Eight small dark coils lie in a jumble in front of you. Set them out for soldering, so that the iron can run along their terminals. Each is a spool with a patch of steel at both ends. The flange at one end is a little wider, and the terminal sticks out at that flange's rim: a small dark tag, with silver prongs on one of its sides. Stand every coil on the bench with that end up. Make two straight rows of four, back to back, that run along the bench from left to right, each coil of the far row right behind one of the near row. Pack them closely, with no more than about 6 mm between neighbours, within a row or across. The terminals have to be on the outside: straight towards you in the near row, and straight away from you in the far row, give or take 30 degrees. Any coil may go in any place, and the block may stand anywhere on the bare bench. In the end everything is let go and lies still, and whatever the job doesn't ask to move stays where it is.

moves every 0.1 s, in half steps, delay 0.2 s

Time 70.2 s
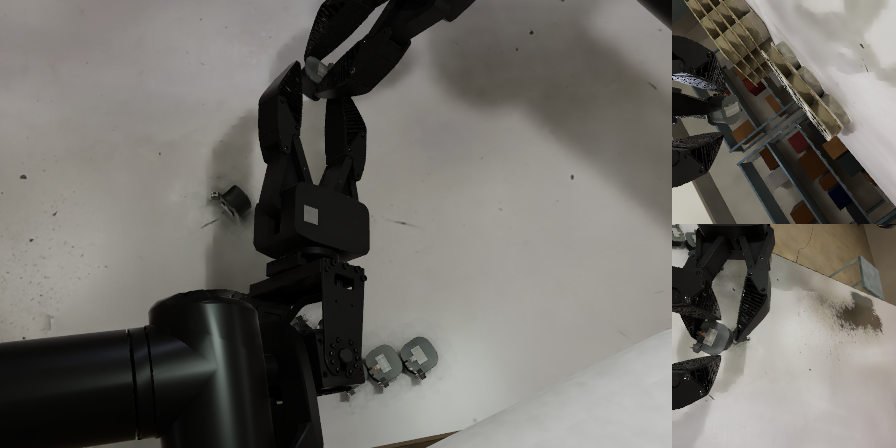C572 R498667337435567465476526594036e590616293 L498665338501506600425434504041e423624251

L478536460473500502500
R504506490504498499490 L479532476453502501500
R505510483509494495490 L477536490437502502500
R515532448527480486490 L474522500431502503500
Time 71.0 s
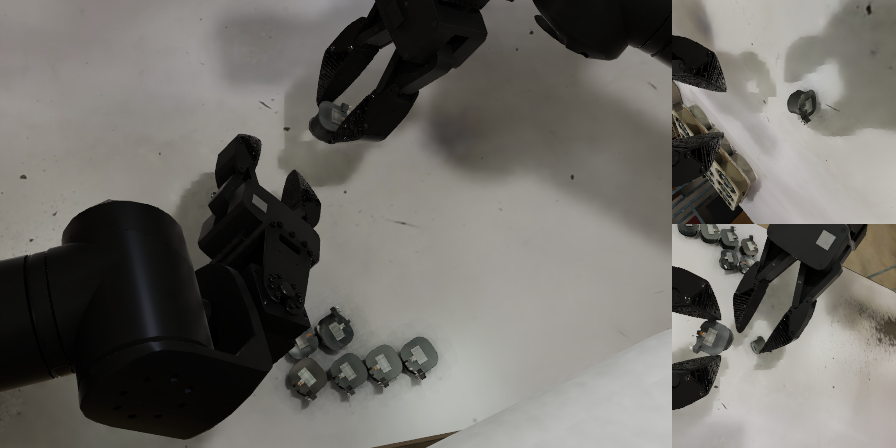C572 R503676324453585475461505592036e599618290 L487685326500575566428454553041e417610255

R503512470507488495490e501510494 L495492519494498501500
hold
L505502497
L503502496
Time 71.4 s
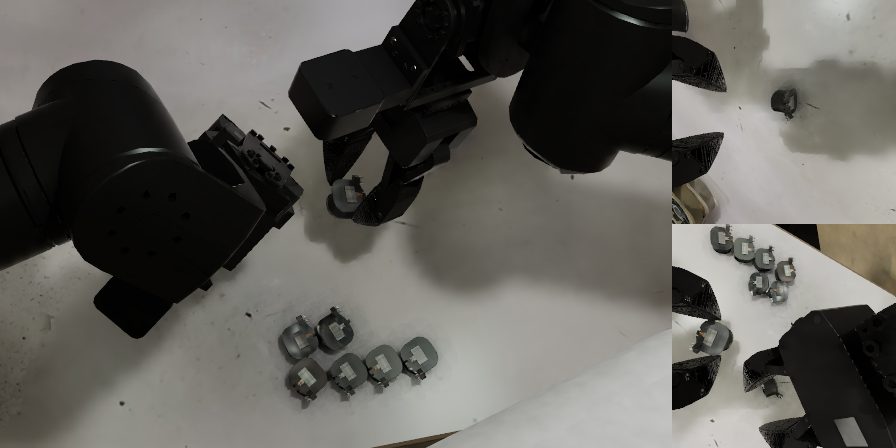C572 R505682314464591480449498586036e602618288 L485686328500585552428464559041e420605260

L503502496
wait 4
L488504498498502500500
L478508496496502499500
L450516494484500501500
L435522489471500501500
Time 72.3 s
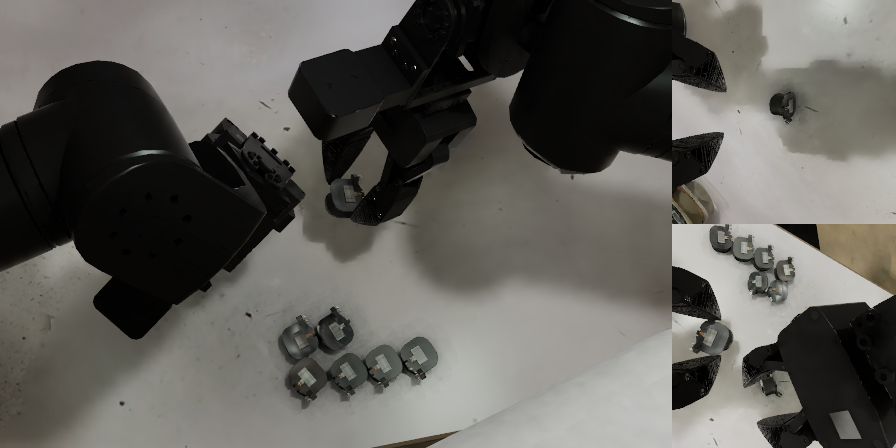C572 R505681314464591480449498586036e602618288 L484687327501586550429465561041e420604260

R501502496500498498490 L439514498463498502500
R503504492503496496490 L457508501457498501500
R513522459514482486490 L489504508455500501500
R521538432524470476490 L503504509455502503500
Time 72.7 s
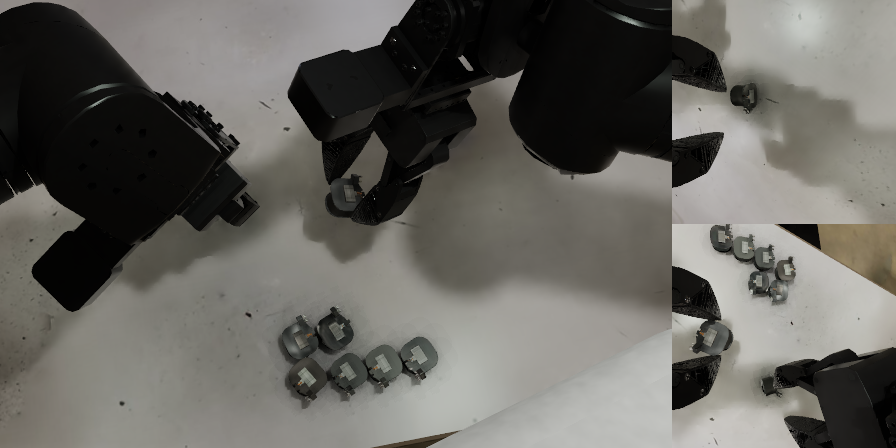C572 R505682314464592481448497585036e602618289 L474691323501597524430484569041e423599264

R526554401526456466490 L521512507461502502500
R530562389529448460490 L527520506467500503500e611468552
R525552407522458465490 L522520504481500503500e580476533
R521538432512470474490e452498510 L504512511495500505500
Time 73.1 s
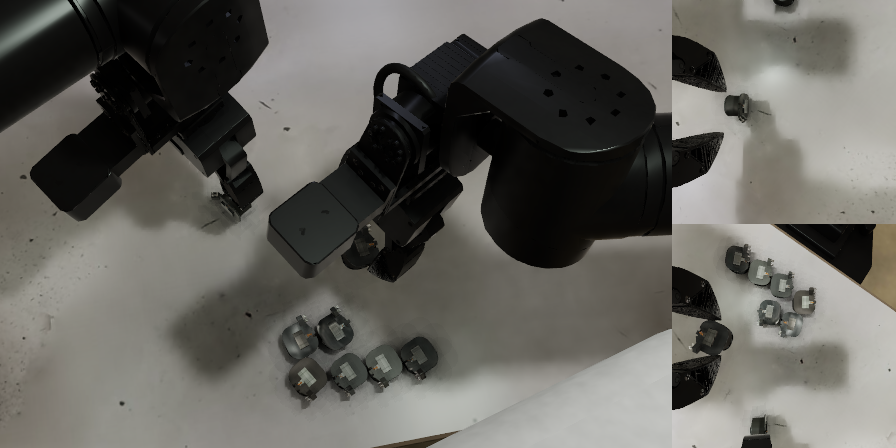C572 R509689301485599492429495570036e599617290 L477694323502600497431504572041e438594273

R512516474506486487490e477502504 L499504504
R506506489501496496490
hold
hold
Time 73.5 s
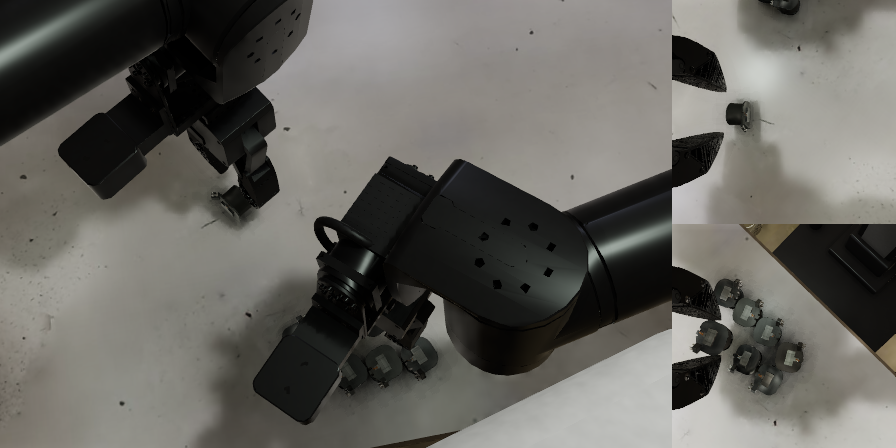C572 R512695289500600499417501556036e591616292 L479696324500600491430507572041e448592277

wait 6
R500512498 L500508502
R503522494 L497518504498500502500
R503530494 L498530498
R501530496 L499536494
R498524498 L499532492
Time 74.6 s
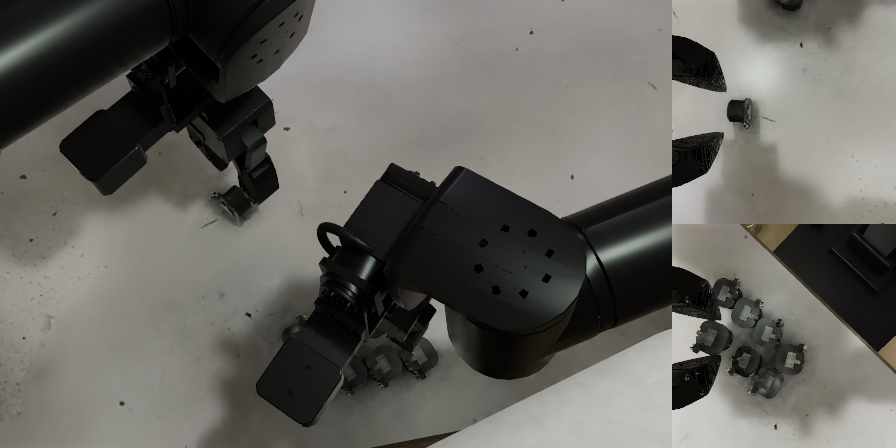C572 R512698289501600500418501557036e591617292 L479698325500600491430507571041e449592277

R498518498 L499526494
R498514500 L499522496
R498514500 L499520494
R498508498 L501512494
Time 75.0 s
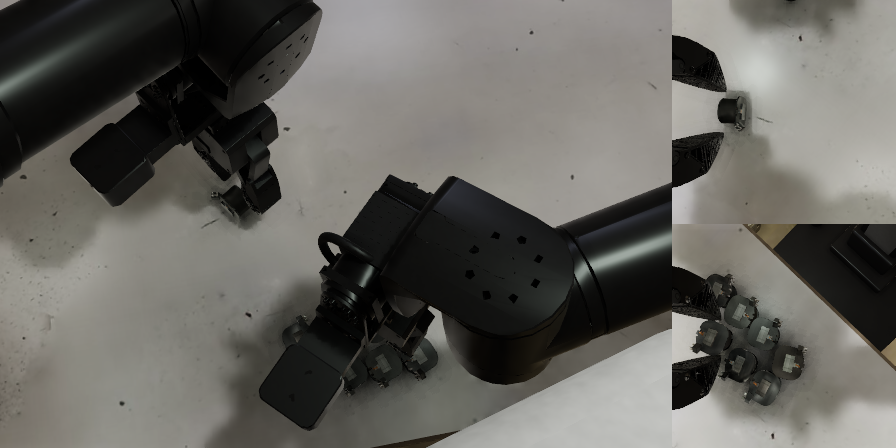C572 R513703289501600499418501557036e591619291 L479703324500600491430507571041e450595277

R498504498 L501508496
L498504498500500500474
L498504498500500500474e504492503
L498504498500500500480e504492503
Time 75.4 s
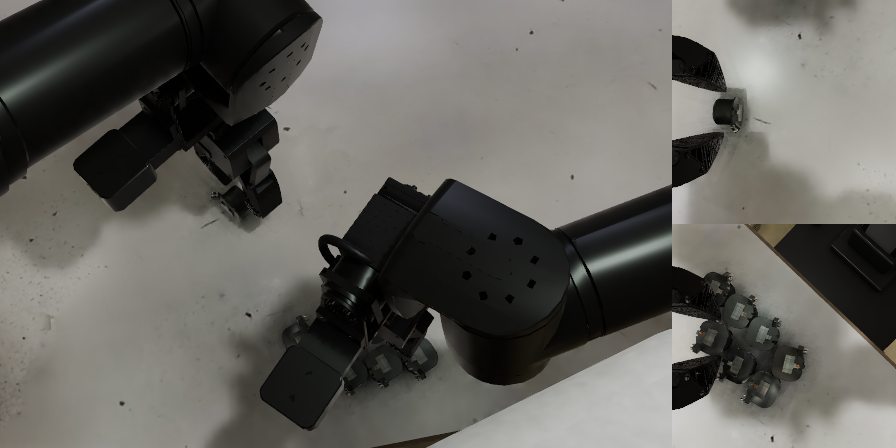C572 R513703289501600499418501557036e591619291 L479704324500600490430507571035e450596277

L494504499500500502489
L498502500500500500489
L500502498498500500489
hold
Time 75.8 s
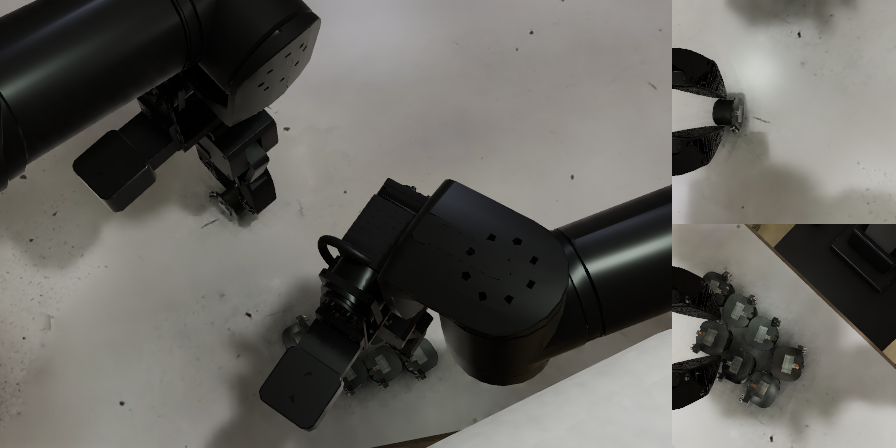C572 R512704289501600499418501557036e591619291 L479705324500600490430507571027e451595277

hold
hold
hold
hold
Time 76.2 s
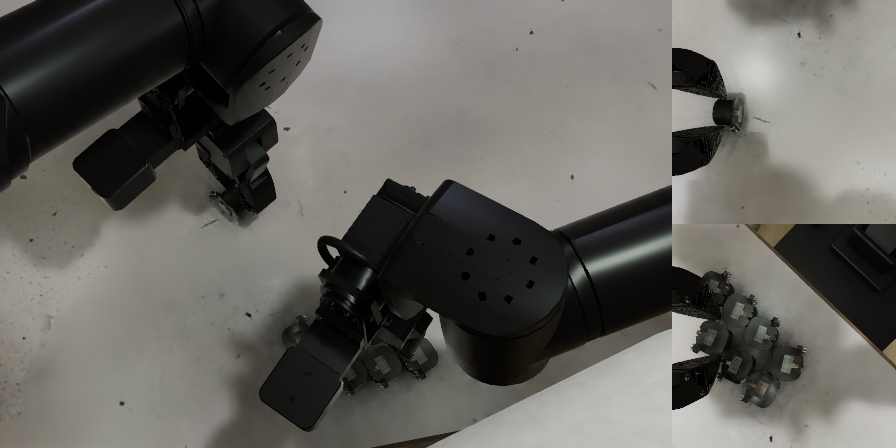C572 R512704289501600499417501556036e591619291 L479705324500599490430507571027e451595278

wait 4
R500502500
R500504500
R500502500500498500514 L500486498
R500502500500498500506 L500470498
R502498500 L502440502500496500490
R502496500 L503418505502492500490
R502476500 L516426499498466502490
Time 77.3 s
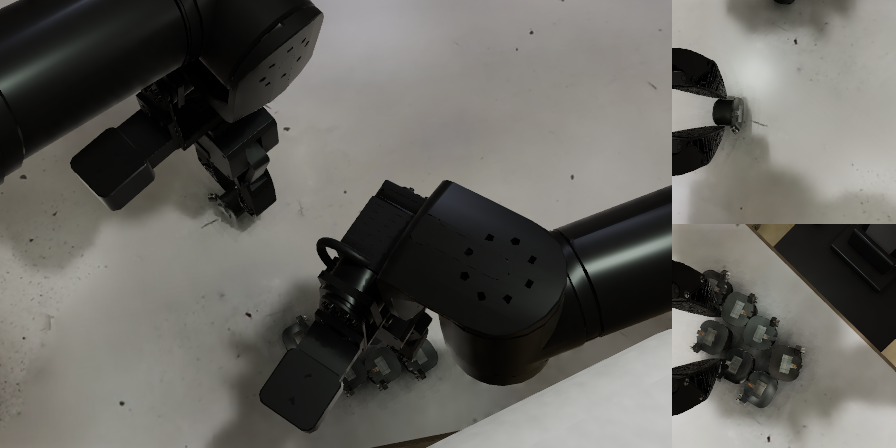C572 R512704289500600499417501556042e591619291 L479700322499599488430508571027e451593278

R502458500 L526442490491440503490
R497450504503496505500 L542454480487416506490e521498505
R499450506505492507500 L547454473482398511490e482470497
R500454510513470520500 L542444468476374524490
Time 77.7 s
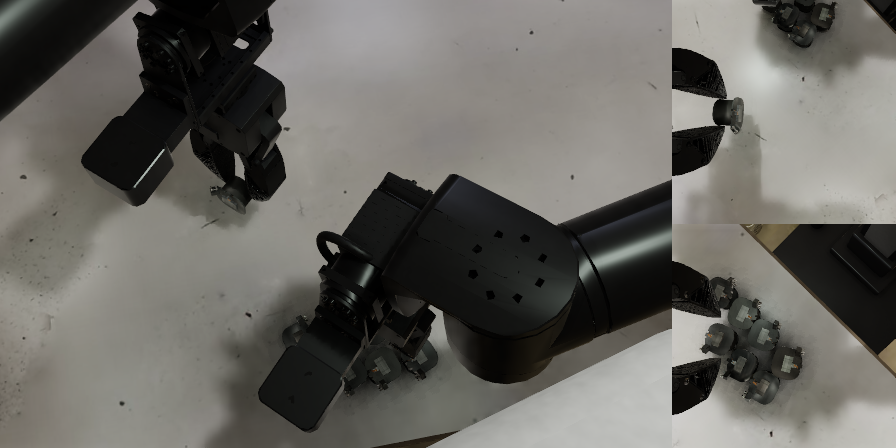C572 R512698289500600500416500555042e594616291 L484688319503599484412510547027e450590278

R497458516521448534500 L535432459468348535490e428428482
R507460519530438537506 L526424439456326546490e423420477
R509458522540432541506 L514420411441312551490e433416477
R511458520547432538505e616456446 L508424388433314554490e458420483
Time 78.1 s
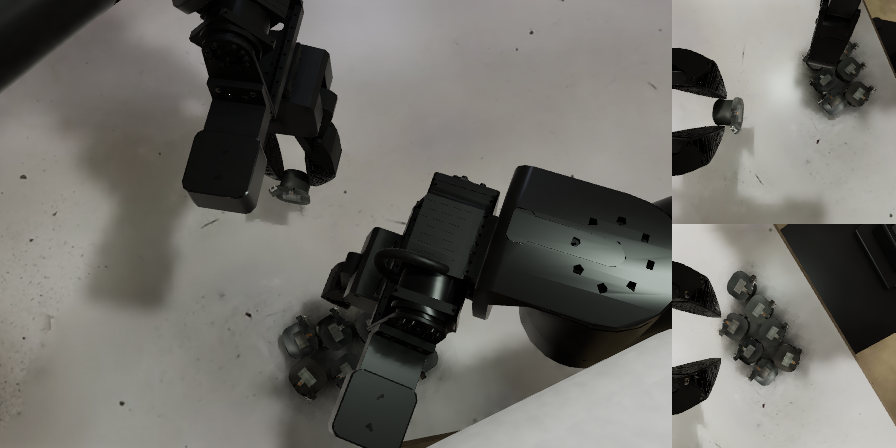C572 R511690291481598509407479529042e606611290 L496684322509599487401510511027e448586278

R513458520553436533500e601466437 L510426376428320555490e485430490
R511460518560442532500 L507436382435352550490e501446496
R512462516564446531500 L505446391444382544490e510460500
R510462514569450525500 L501460417460422532490e508476499
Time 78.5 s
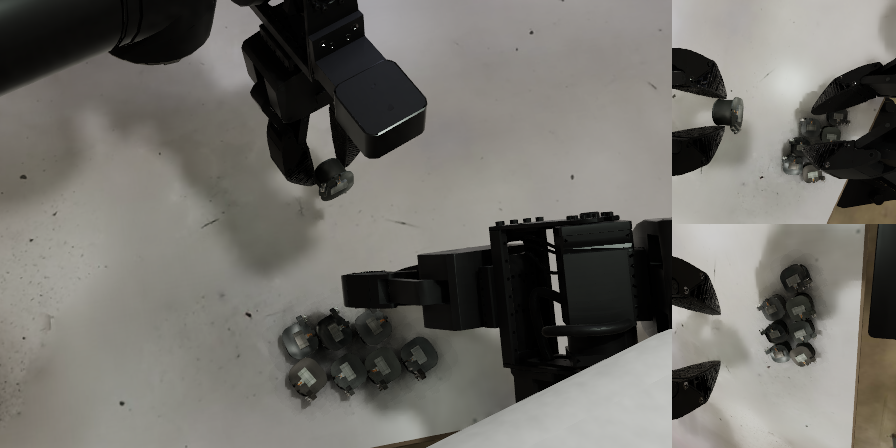C572 R510679296441576527421453461047e630602278 L502674316508596472426487434027e443578276

R510464514573456524500 L502476452481464517490
R508464511573464522500 L504492490497494504490
R512472512576470518500 L499496504
R509484508557480513500 L497498506
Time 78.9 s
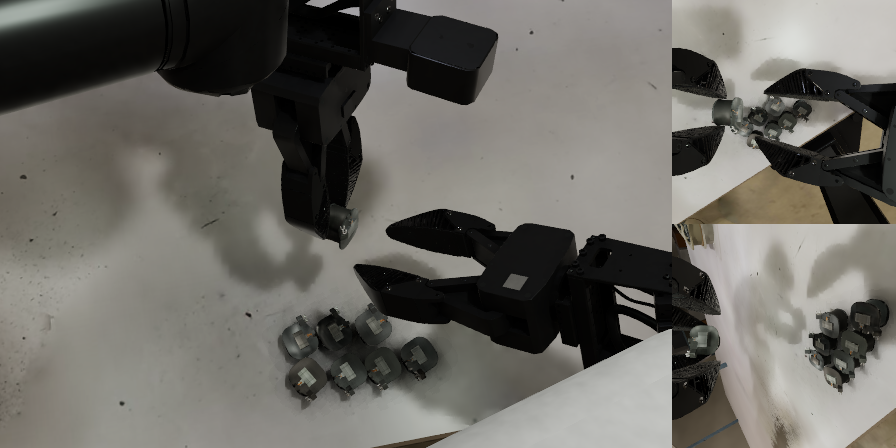C572 R510668300418544537450476417047e640600267 L502670305507591458454466418027e444575276

R510498504537490508500e503522484 L499498504
R504498503517496505500e502516488 L499498504
R504504503 L497498504e496506499
Le496508499
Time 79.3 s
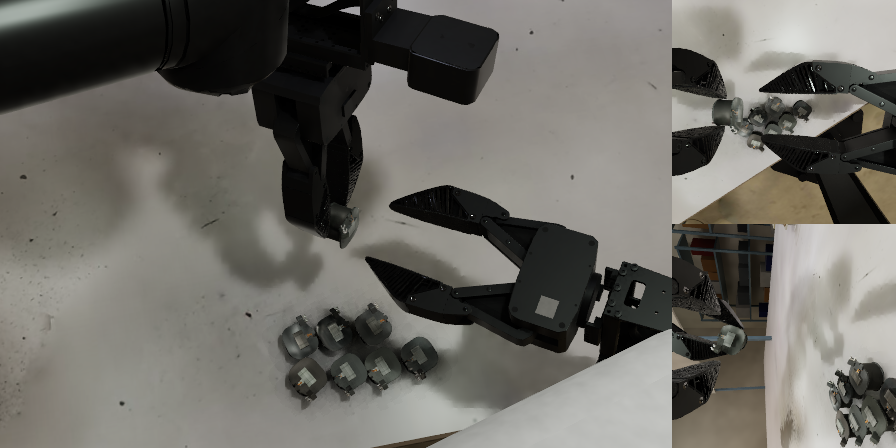C572 R512665301411525539460500408047e641603263 L502669305507591459454466418027e444575276

hold
hold
hold
hold
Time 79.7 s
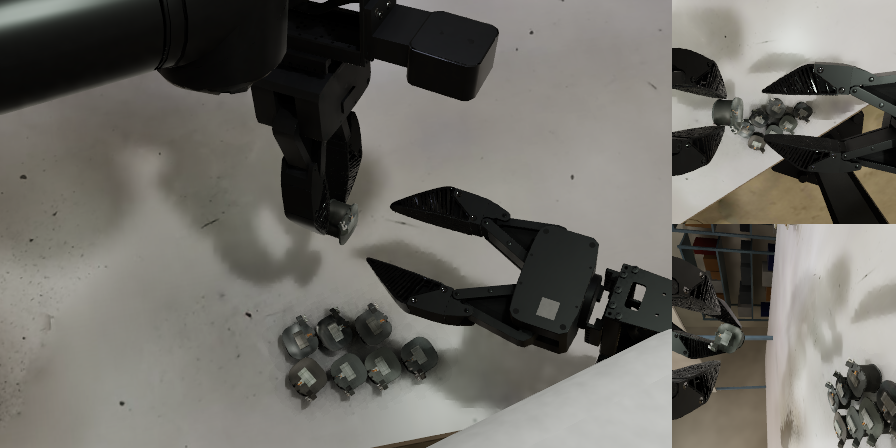C572 R512665302411525539460500408047e641604263 L502669305507591459455466418027e443575276

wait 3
R490504500491504503500
R479510503485506508500
R473508506491504507500
R476510508
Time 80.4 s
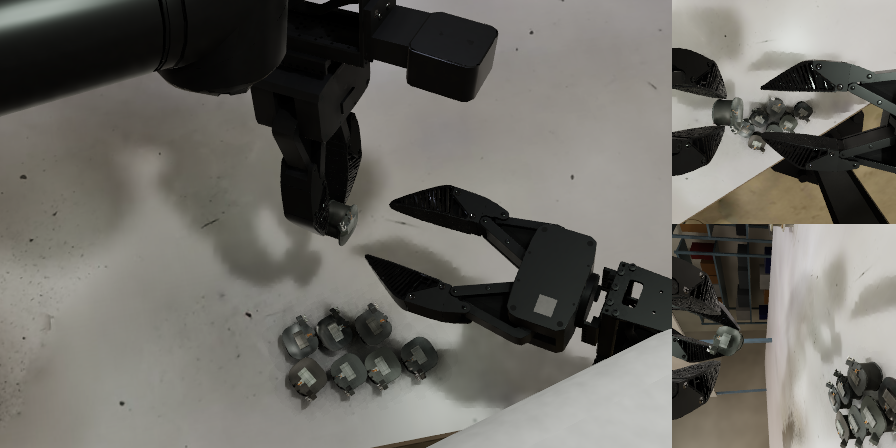C572 R510666302412525540458493410047e640605264 L502669305507591459455466418027e443575276

R481506507
R485506506
R487506506
R489504504
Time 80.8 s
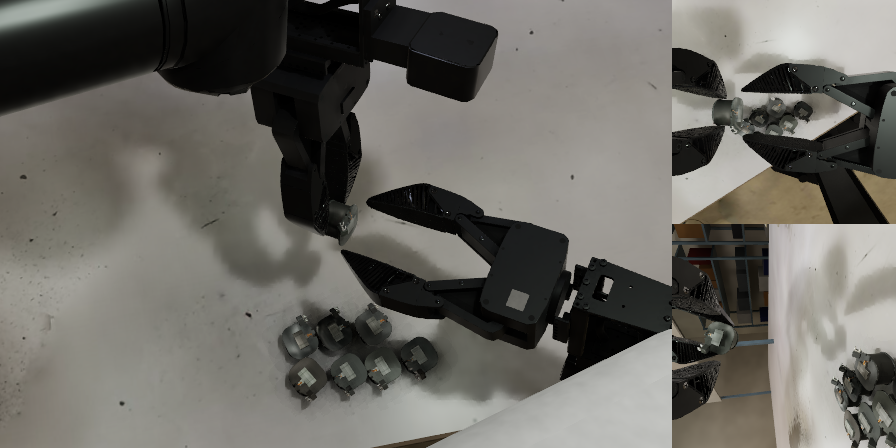C572 R506667304412525540457492410047e637608267 L502669305507591459455466418027e443575276

R493502503
hold
R498502502500500500477
R498502502500500500477
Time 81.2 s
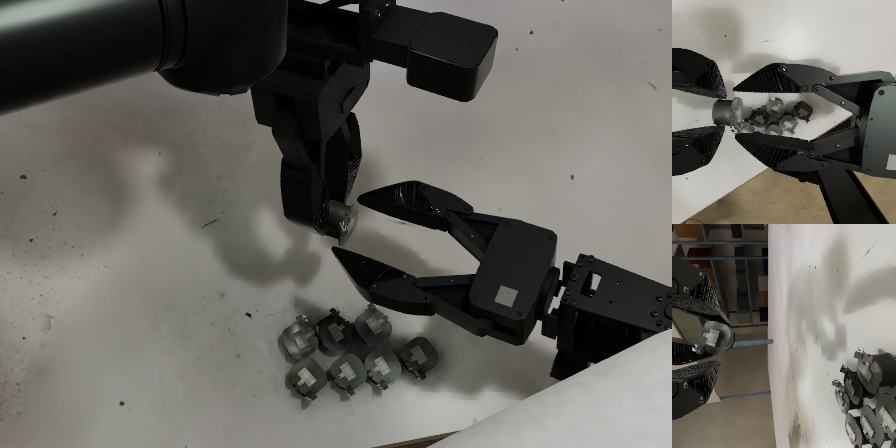C572 R505667304412525540457492410047e636609268 L502669305507591459455466418027e443575276

R498500500500500500482
R500500500500500500490
R500500500500500500490
R500500500500500500490
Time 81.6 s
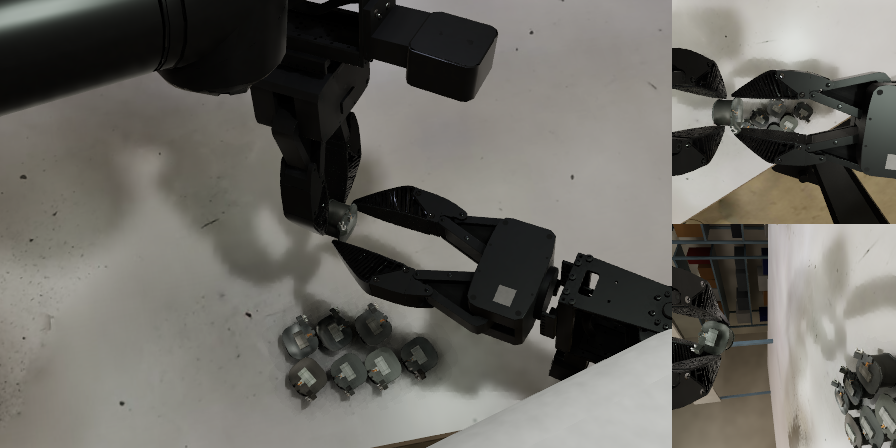C572 R504668304412525540457492410035e636609268 L502669305507591459455466417027e443575276

L502500500500500500514
L502500500500500500510
L500500500500500500508
hold
hold
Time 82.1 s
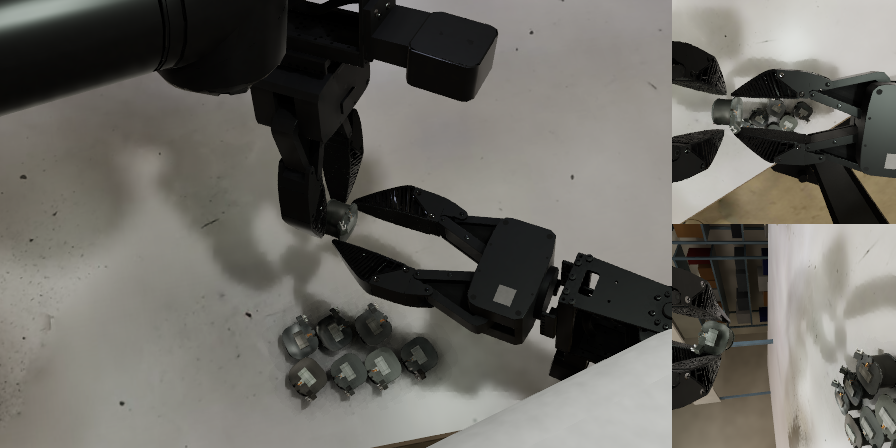C572 R504668304412525540457492410035e636609268 L502669305507591459455466417036e443575276

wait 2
L498498502
L495496503
R502504498492500497490 L481486519
R503506496485502495490 L464476533
R509514491461512490490 L449478526505490493500
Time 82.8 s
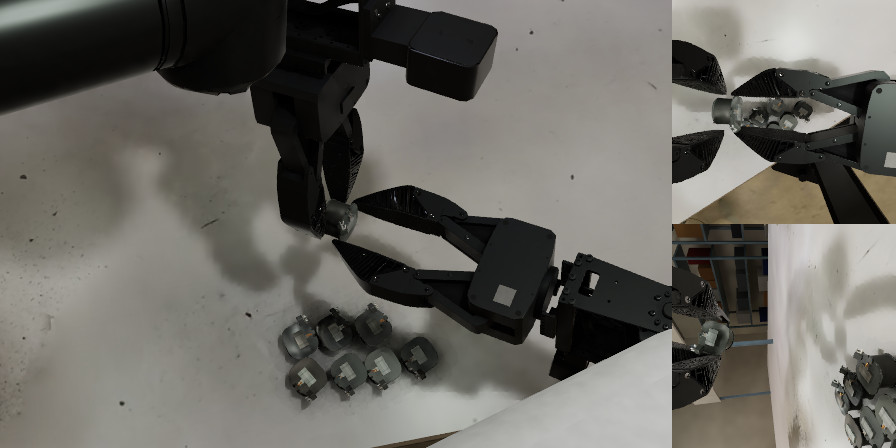C572 R505669304412527539457490410035e636608268 L501668306507591458454466418036e441575275

R514524486440520484490 L444486509508482485500e413506462
R517522482430528481490 L425502474513466468500e344522412
R519524485427536476490 L418516444518454452500
R517524482429544474490 L399522425515446444500
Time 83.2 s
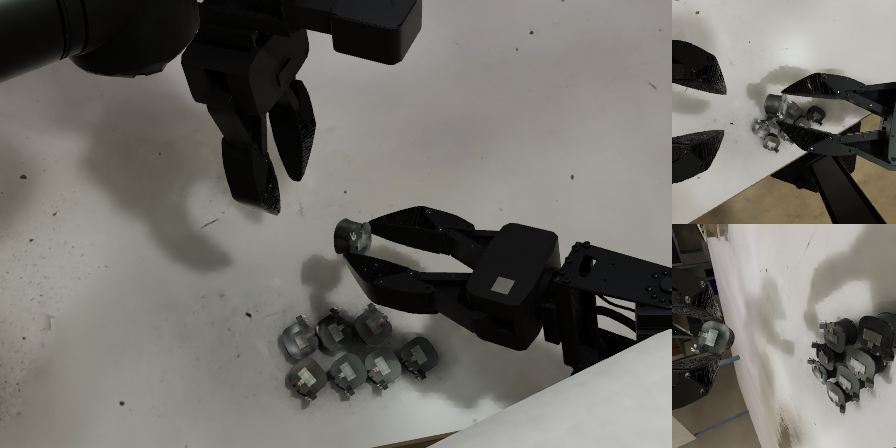C572 R509676302423553536441462429035e636605270 L490666308523592467461477411036e425577263

R515526482433548473490e466518533 L399522421514446439500
R515530480438554472490e454534531 L399524423510446441500
R517534482442560468490 L401526423505450442500e446554305
R518538477447564463490 L426522445503464458500e478534375
